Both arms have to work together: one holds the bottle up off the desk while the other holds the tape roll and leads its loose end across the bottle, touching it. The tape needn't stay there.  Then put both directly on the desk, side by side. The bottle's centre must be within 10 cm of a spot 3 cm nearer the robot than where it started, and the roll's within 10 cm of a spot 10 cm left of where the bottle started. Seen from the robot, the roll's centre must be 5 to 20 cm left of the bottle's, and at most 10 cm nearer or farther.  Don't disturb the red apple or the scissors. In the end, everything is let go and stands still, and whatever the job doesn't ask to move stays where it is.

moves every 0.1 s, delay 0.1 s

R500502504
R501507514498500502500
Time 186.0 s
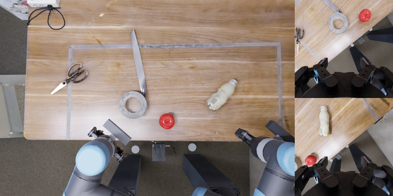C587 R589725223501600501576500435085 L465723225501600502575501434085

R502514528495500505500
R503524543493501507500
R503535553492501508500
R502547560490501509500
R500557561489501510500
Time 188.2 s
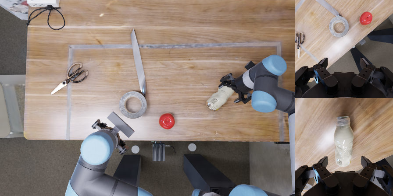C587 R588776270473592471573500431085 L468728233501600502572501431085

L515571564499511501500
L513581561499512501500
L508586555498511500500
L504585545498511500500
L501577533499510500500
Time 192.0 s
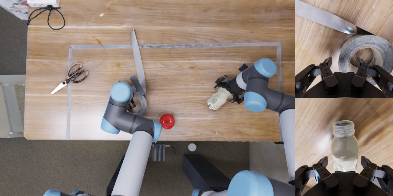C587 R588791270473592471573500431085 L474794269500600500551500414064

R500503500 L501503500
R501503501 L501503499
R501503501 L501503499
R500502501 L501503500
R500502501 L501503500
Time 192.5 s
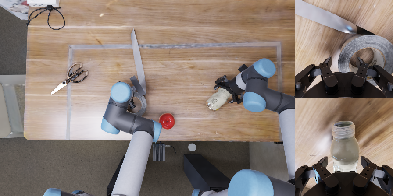C587 R588793270473592471573500431085 L474795269500600500551500414064

R500503501 L501503500
R501503501 L501502500
R501503500 L501502501
R501502500 L501502501
hold
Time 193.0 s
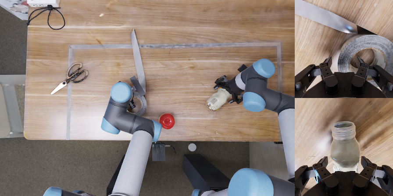C587 R587794270473592471573500431085 L474796269500600500551500414064

hold
hold
hold
R500500501501500500460 L501500500500500499460
R500499501501500500460 L501499500500500499460
R500499500501500500460 L501499500500500500460
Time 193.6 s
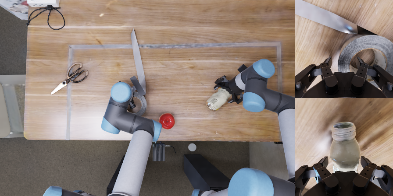C587 R588794270473592472573500431075 L474796269500600500551500414055

R500498500500500500460 L500499500500500500460
R500498500500500500460 L500499500500500500469
R500498501500500499460 L500498500500500500472
R500499501500500499460 L500498500500500500472
R500499500500500500460 L500498500500500500472
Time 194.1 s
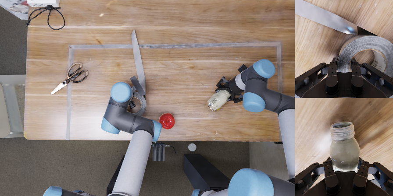C587 R588794270473592472573500431051 L474796269500600500551500414028

L501499501
hold
hold
hold
L500492500
L500484500
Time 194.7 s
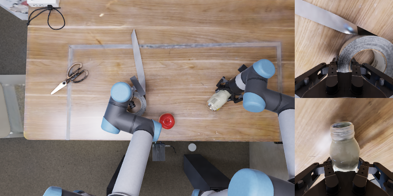C587 R588794270473592472573500431051 L474796269500600500551500414028

L500466500
L500455501
L501444501
L501442501
L500439500
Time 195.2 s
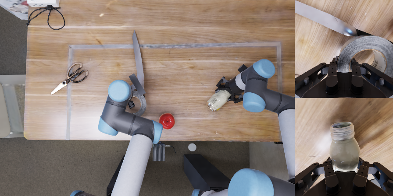C587 R588794270473592472573500431051 L474779269500600499551500414028

L500439500
L508442498
L516446496
L531455491
L541461488
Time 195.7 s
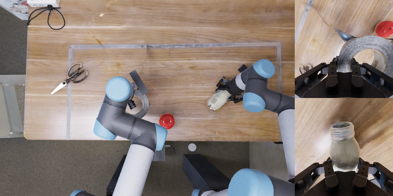C587 R588794270473592472573500431051 L478753268500600499551500414028

L548467485
L549467485
L549468485501501500490
L549468485
L546469485
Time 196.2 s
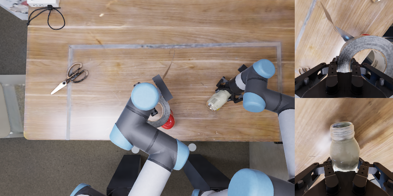C587 R588794270473592472573500431051 L499738261500600500551500414028

L545470486
L534477489
L524484493500501500490
L511492497
L505496499
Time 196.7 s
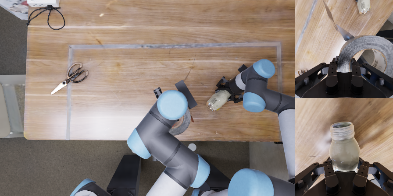C587 R588794270473592472573500431051 L514727256500600500550500414028

hold
hold
hold
R500497501
R500494501
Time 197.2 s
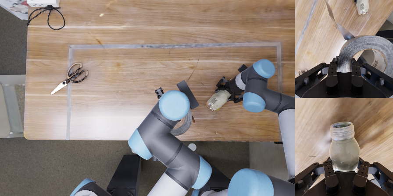C587 R588794270473592472573500431051 L515727256500600500550500413028

R495489502500502500490
R490487503500505500490
R484485505500511500490
R482486506500516500490
R481486506500520500490
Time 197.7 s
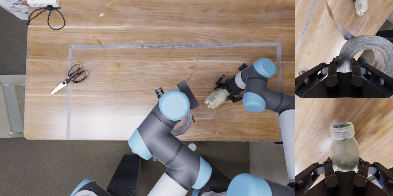C587 R584788271471592474566500425051 L515727256500600500550500413028

R481487506500521500490
R481487505500521500490
R481488505500521500490
R481488505500520500490
R481488505499521500490
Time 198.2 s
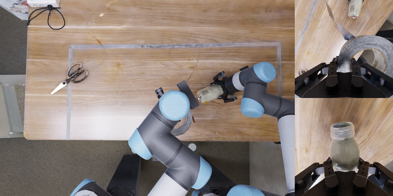C587 R576782274464592485539500408051 L515727256500600500550500413028

R481488505499521500490
R481488505499521500490
R481488505500520500490
R481488505500521500490
R481488505500521500490
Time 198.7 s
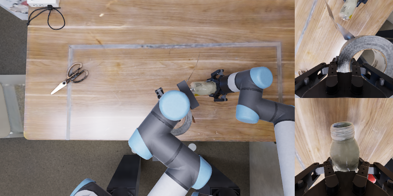C587 R567776278461592497507500400051 L515727256500600500550500413028

R481488505500521500490
R482488505500520500490
R482489505499519500490
R487492503499515500490
R490495501499510500490
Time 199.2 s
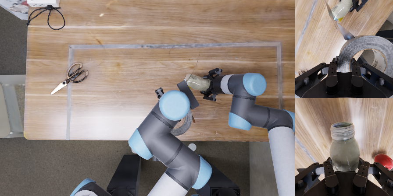C587 R559769281462592509476500403051 L515727256500600500550500413028

R496499500500505500490
R498501500
R500502499
R500502499
R500502499
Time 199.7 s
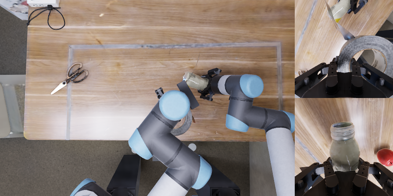C587 R557768281463592512469500405051 L515727256500600500550500413028

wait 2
L499501498
L498502497
L496504493
L495505491
L494506489
L494506489
L494506488
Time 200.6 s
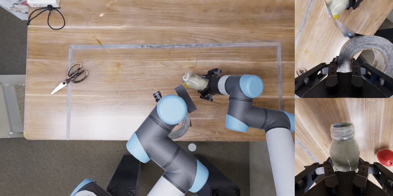C587 R557769281463592512469500405051 L513729253499600500550500413028

L493506488
L493506488
L493505488
L493505488
L493504487
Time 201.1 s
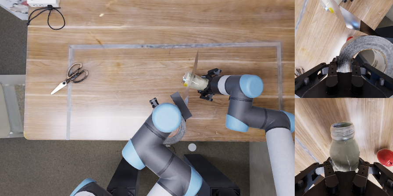C587 R557769281463592512469500405051 L510733247499600500550500413028

L493500487
L493496487
L494495490
L490489483
L486482475
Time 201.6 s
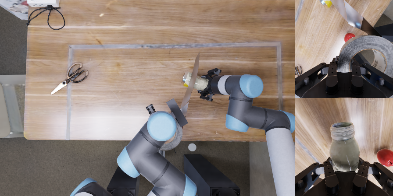C587 R557769281463592512469500405051 L507733242499600500550500413028

L485480474
L488484479
L494491489
L497495495
hold
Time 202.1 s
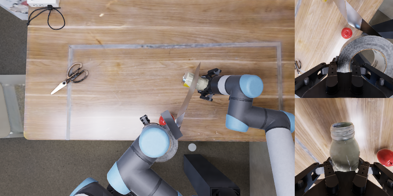C587 R557769281463592512469500405051 L502726233500600500550500413028

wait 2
R501501499 L500498501
R502503499 L501496502
R505507499 L502493505
R506510499 L503490508
R508513499 L503488510500497499490
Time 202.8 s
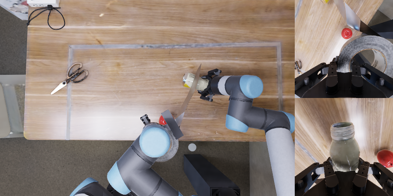C587 R558770280463592511469500405051 L503725234500600500550500413028

R508513499500502500490 L504487510500495499490
R509513499500505500490 L504489511500488500490
R509512499500507500490 L505490512500483500490
R511512498500509500490 L504495513500479500490
R512511498500509500490 L505499513500478500490
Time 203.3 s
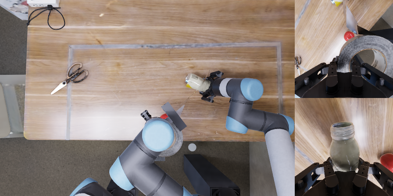C587 R562776280464592514464500407051 L505720238500600500563500422028

R513510498500509500490 L504507512500478500490
R514508498500509500490 L504510512500478500490
R515507498500509500490 L503513511500478500490
R515506497500509500490 L504513510500477500490
R515505498500509500490 L503513509501477500490
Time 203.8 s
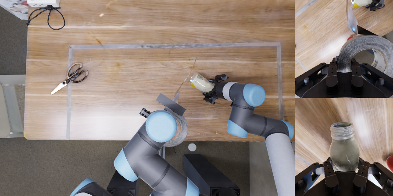C587 R567781279466592518451499413051 L507723243500600500585500448028

R516505498500509500490 L503514509501478500490
R516504498501509500490 L502514508500478500490
R516504498501509500490 L502515508500478500490
R516504497501509500490 L502515508500478500490
R516503498500509500490 L502515509500478500490
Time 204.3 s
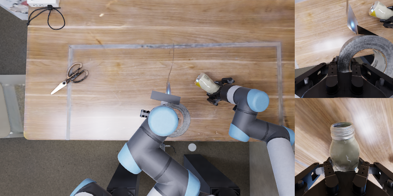C587 R574783277469592523439500421051 L508729247500600501598500480028

R516503497500509500490 L502515509500478500490
R515503498500509500490 L502515509500477500490
R515504498500509499490 L502515508500478500490
R515503498500509499490 L502515508500478500490
R515503498500510500490 L502515508500478500490
